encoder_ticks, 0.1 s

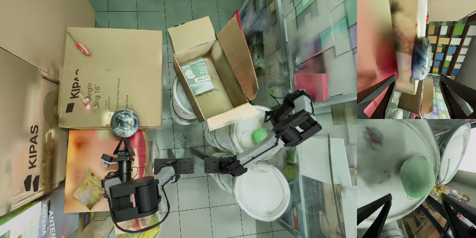R joints -46 146 110 -83 21 55, 209 -436 955, -57 6 -82, -82 7 57, 98. L joints 99 109 44 -53 77 26, 128 372 1058, 98 5 -20, 19 5 98, 85. Camera 148 187 1840, 12 -9 -99, 0 -100 9
1525,3705,3297,1109,2291,2673,98,3172,3289,2554,1441,2928,2348,85

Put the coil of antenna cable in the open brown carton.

1525,3705,3297,1109,2291,2673,98,3180,3277,2555,1441,2952,2351,84
